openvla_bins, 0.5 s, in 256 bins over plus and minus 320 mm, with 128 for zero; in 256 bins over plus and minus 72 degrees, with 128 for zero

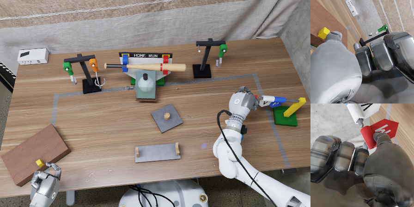R 399 -26 1015, 77 -14 62, -8 95 31, 20, tips -47 -145 238, -45 -173 238, -21 -138 141, 0 -139 138, 20 -145 131. L -419 241 884, -61 -60 51, 76 -63 17, 37, tips -54 137 236, -52 183 236, -21 140 139, 0 142 135, 20 148 127. Camera 1030, 0 -47 -88

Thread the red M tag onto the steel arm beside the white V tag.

132 128 127 128 127 128 0 128 128 128 128 128 128 128 128 128 128 128 128 128 128 128 128 128 128 128 128 128 107 128 128 128 128 128 128 128 128 128 128 128 128 128 128 128
